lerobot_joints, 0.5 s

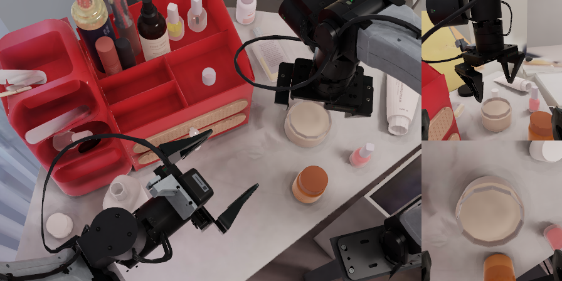R joints 20 88 67 -70 0 43, 238 -221 104, -2 -1 -100, -39 -92 2, 97. L joints -68 88 17 74 -4 5, 156 -46 180, 44 -90 6, -89 -44 -8, 98. Camera -39 24 829, 34 -8 -94, -23 -97 0
{"right_j1.pos": 20.3, "right_j2.pos": 87.7, "right_j3.pos": 66.9, "right_j4.pos": -70.5, "right_j5.pos": 0.0, "right_j6.pos": 43.2, "right_grip.pos": 99, "left_j1.pos": -67.9, "left_j2.pos": 87.8, "left_j3.pos": 17.0, "left_j4.pos": 74.3, "left_j5.pos": -4.2, "left_j6.pos": 5.0, "left_grip.pos": 100}

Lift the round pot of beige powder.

{"right_j1.pos": 20.0, "right_j2.pos": 88.4, "right_j3.pos": 68.2, "right_j4.pos": -70.9, "right_j5.pos": -0.4, "right_j6.pos": 42.5, "right_grip.pos": 100, "left_j1.pos": -67.9, "left_j2.pos": 87.8, "left_j3.pos": 17.4, "left_j4.pos": 74.4, "left_j5.pos": -4.2, "left_j6.pos": 5.0, "left_grip.pos": 100}
